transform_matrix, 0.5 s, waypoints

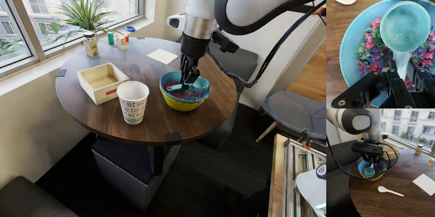R 566 64 79, 1 0 -100, -64 77 -1, 22. Camera 418 512 397, 31 -65 -69, -85 -52 11
matrix: -0.772 -0.636 0.013 0.566 -0.636 0.772 0.001 0.064 -0.011 -0.007 -1.000 0.079; gripper: 0.022

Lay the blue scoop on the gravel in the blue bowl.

matrix: -0.782 -0.624 0.006 0.571 -0.624 0.782 -0.001 0.066 -0.004 -0.005 -1.000 0.071; gripper: 0.000
